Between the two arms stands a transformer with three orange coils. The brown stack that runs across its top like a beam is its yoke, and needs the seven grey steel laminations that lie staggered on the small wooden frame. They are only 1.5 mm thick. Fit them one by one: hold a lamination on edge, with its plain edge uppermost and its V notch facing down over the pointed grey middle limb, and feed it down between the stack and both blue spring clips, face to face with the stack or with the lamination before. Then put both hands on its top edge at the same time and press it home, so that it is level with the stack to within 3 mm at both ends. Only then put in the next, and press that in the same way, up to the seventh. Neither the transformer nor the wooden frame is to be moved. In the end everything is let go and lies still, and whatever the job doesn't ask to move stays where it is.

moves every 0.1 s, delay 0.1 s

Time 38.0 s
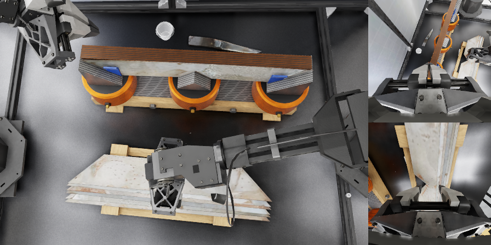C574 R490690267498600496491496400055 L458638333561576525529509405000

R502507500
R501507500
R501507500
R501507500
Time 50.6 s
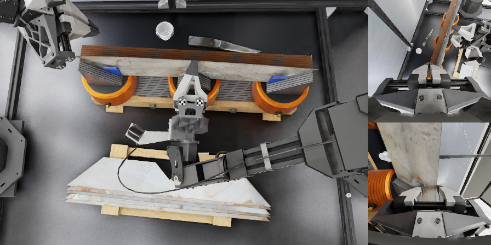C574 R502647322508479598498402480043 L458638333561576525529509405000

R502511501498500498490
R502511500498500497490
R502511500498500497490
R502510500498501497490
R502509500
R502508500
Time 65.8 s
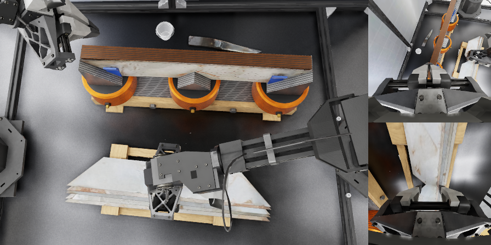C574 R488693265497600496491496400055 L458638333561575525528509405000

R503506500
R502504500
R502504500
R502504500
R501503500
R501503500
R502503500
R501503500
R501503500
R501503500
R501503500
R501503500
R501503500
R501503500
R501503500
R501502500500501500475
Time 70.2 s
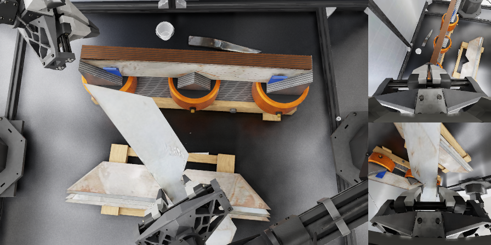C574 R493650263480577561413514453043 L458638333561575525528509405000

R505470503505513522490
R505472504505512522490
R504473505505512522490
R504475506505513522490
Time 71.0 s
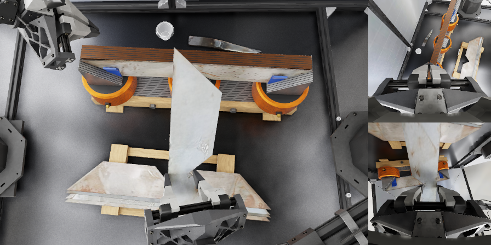C574 R495643267474556578404477485043 L458638333561575525528509405000

R504481512505513522490
R504483514506513521490
R504485515506513521490
R503488518506514521490
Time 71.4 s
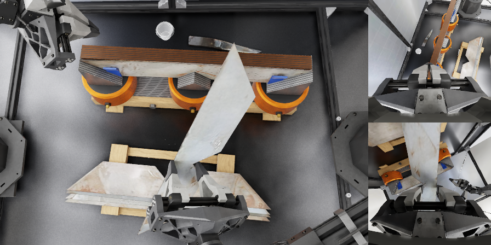C574 R497640272476546586410455499043 L458638333561575525528509405000

R503491520507514520490
R501493523508514520490
R501494524508514520490
R502495525508514520490
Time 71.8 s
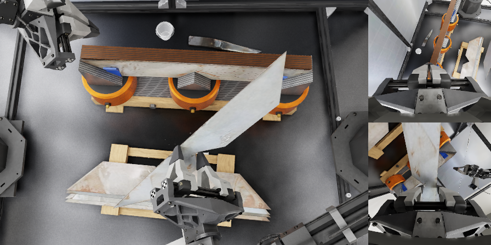C574 R498640278483535592423436510043 L458638333561575525528509405000

R502496526509513520490
R501495526510512520490
R501496527510512520490
R501495527511511521490
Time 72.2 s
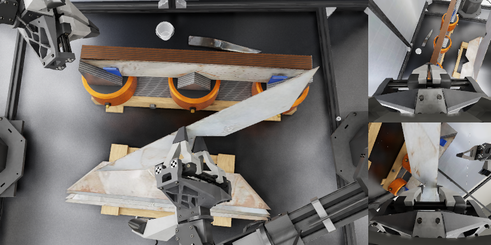C574 R499641287492524597441420515043 L458638333561575525528509405000

R501496528511510522490
R501496529511509522490
R501495529512509522490
R501494529512507522490
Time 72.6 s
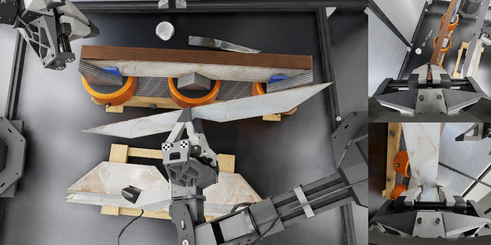C574 R500642296500512599464407511043 L458638333561575525528509405000

R501495529513506522490
R501494528514504521490
R501493526515502518490
R500492519512501513490
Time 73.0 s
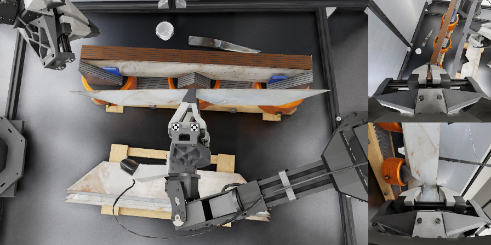C574 R502643306507499600487401500043 L458638333561575525528509405000

R500492515512500508490
R499490512513499506490
R499491511512499505490
R500491511511499504490
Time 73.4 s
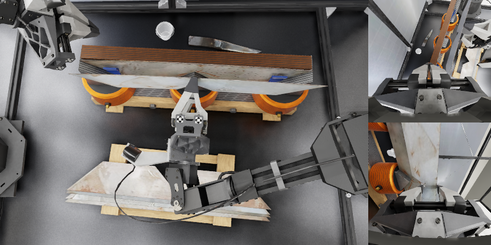C574 R502643312508487599494401488043 L458638333561575525528509405000

R500491509510499503490
R499491506507499503490
R499491505507499504490
R499491506508498504490
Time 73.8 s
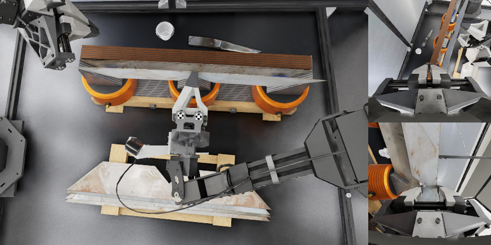C574 R502643315508479597493402480043 L458638333561575525528509405000

R499492507508499503490
R500492505506499503490
R499491501504499503490
R499492499503499503490
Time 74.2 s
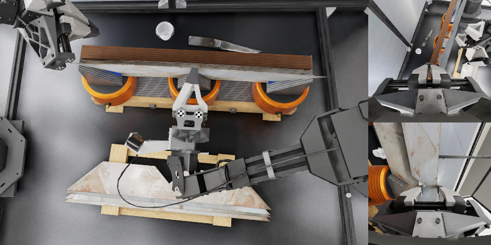C574 R502643317508474596493404474043 L458638333561575525528509405000

R499492498502499504490
R499492498502498504490
R499492499502499503490
R499494500
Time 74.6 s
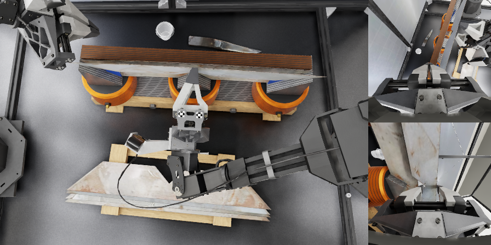C574 R502642317507472596494404472043 L458638333561575525528509405000

R500495500
R500497500
R500497500
R500497500
R500497500
R500497500
R500498500
R500498500
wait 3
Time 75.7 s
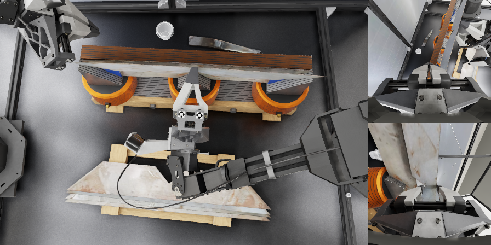C574 R502641316508471595496404472043 L458638333561575525528509405000

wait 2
R500501504500499501490
R501503509
R501504511
R502505511
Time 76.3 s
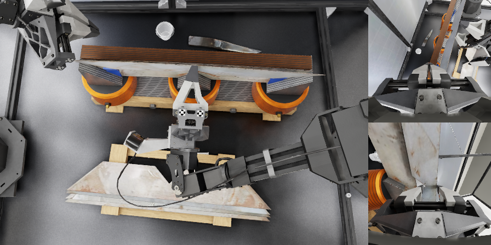C574 R502641318507471596498404472043 L458638333561575525528509405000

R502506509
R501506507
R501509504
R501511502
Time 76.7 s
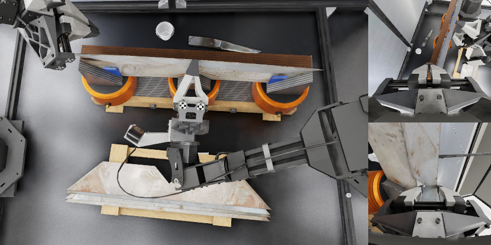C574 R502641320508472596499404472043 L458638333561575525528509405000

R501515502
R501519502
R501520501500500496490
R501521501498500496490
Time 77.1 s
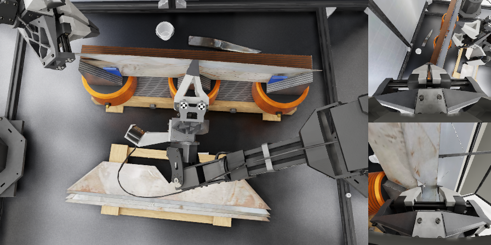C574 R502642321508472596501404472043 L458638333561575525528509405000

R501521502496500496490
R501522503495500496490
R501520502496500496490
R501519502495500496490
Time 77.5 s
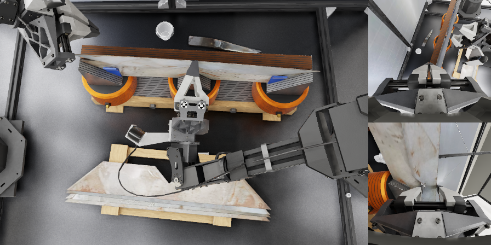C574 R502645321508476597501403475043 L458638333561575525528509405000

R502519503493501496490
R502517502494500497490
R502513501496500498490
R502511500498500497490
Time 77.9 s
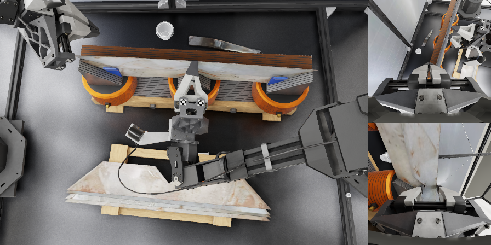C574 R502647322508480598500402480043 L458638333561575525528509405000

R502510500499500497490
R502510500499500497490
R502510500499500497490
R502509500499501497490
R502508500499501497490
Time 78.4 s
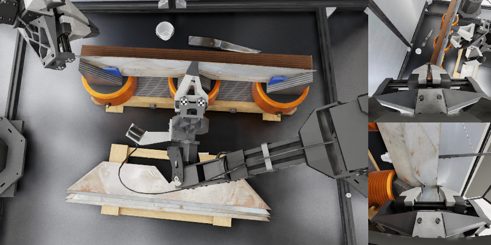C574 R502648322507481598501402481043 L458638333561575525528509405000

R501507500499501497490
R501507500
R501506500
R500503500
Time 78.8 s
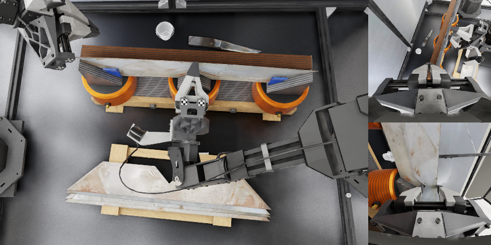C574 R502649322508482598500402482043 L458638333561575525528509405000

hold
hold
hold
R499497500500500500514
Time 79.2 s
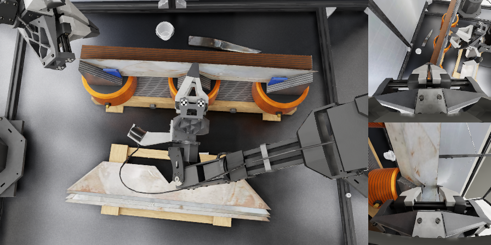C574 R503650322508482598498402482043 L458638333561575525528509405000

R499496499500500500513
R506491494496499501509
R512487488492499502500
R522478489490499503500
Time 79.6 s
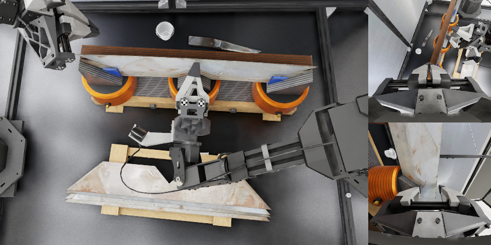C574 R504651322508485599495401485055 L458638333561575525528509405000

R529471493491498504500
R533468498492498504500
R524475500494499503500
R525478500494499503500 L500502498
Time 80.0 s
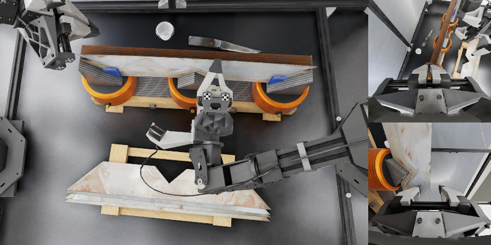C574 R513645320508495600495400495055 L458638333561575525528509405000

R530478500493499503500 L500502497
R534475500492498504500 L500504495
R525480499495498503500 L499504494
R526483500495498503500 L499505492
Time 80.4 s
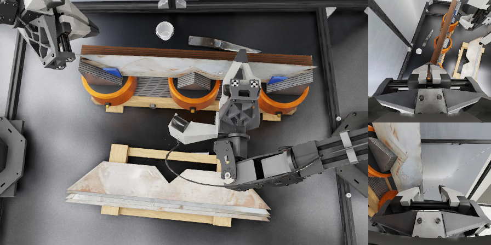C574 R525638321508504600496400505055 L458638333561575526529509405000

R531485502493499502500 L499505492
R536483503492499503500 L500506491
R525488502495499503500 L500505492
R525490502498498502500 L499506491
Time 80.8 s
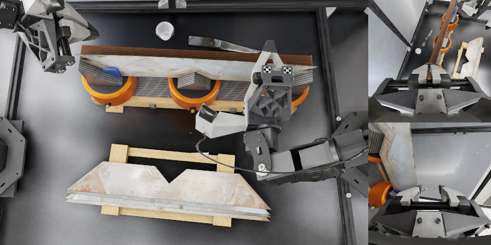C574 R536634322508513599497401513055 L458639332561575526529509405000

R530491504 L499507490
R522492503 L499506491
R518495502 L499506491
R517496502 L499507490
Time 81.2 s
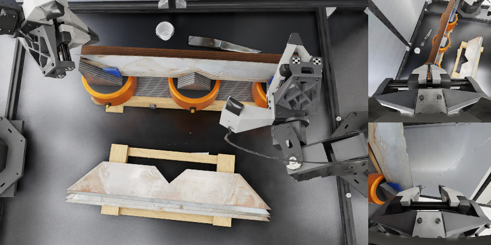C574 R545632324507514599497401515055 L458640330561575526529509405000

R514498502 L499507489
R510501502 L499508488
R505504501 L500511491
R502507501 L499514494
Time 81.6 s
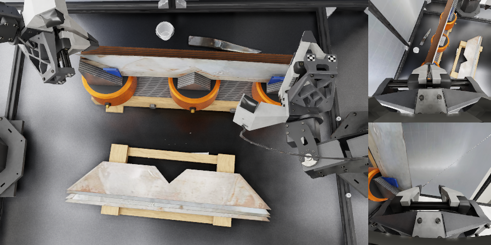C574 R551632325507514599497401515055 L458641327561575526529509405000

R500511500 L499518496
R499513500 L499520497
R497516499 L500522497
R497517499 L500524497
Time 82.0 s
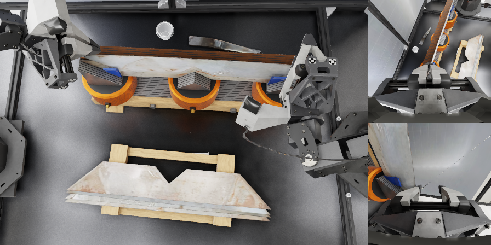C574 R552636325507515599498401515055 L458645327562574526530509405000

R497512499 L499519497
R497510499 L499518496
R496511499 L499518497
R496511499 L499518496
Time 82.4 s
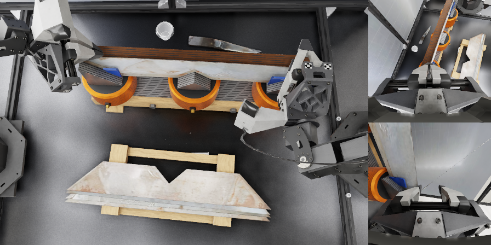C574 R552639325507515599498401515055 L458648327562574527530509405000

R497510499 L499517496
R498509499 L500517496
R497508499 L500515496
R497508499 L500515496499501502500
